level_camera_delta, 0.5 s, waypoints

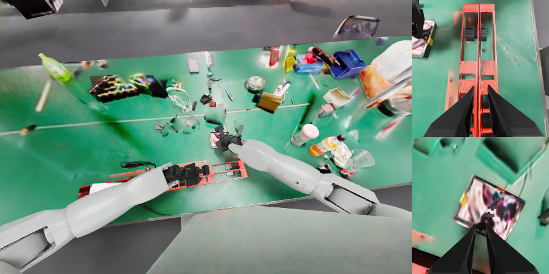R 93 806 312, -21 91 35, 88 2 47, 19. L -22 783 124, 56 82 9, 16 0 -99, 25. Base. Head -8 66. Camera 848, 0 91 41, 100 0 0

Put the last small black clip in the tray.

R501510503501500499495 L500500500500500500501 B500500500
